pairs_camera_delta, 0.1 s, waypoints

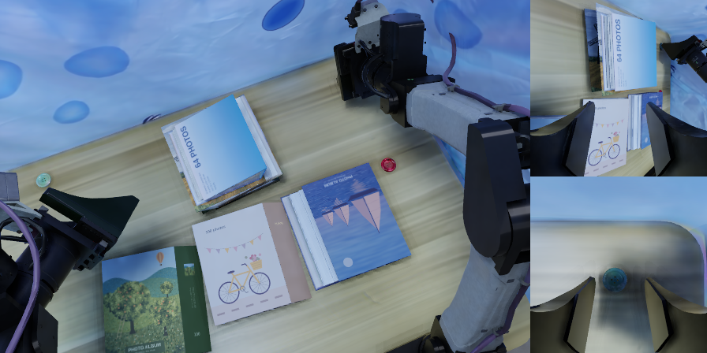R 171 -198 834, -27 -46 84, 93 -35 10, 52. L -205 47 601, 25 -67 70, 61 -46 -65, 54. Camera 762, -1 -32 -95

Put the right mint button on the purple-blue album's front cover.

R: position x=+0 y=+0 z=+0 rotation rx=-0.2 ry=-0.1 rz=-0.2 grip=+1 | L: position x=+4 y=+27 z=-5 rotation rx=-3.5 ry=+1.1 rz=+1.2 grip=+1
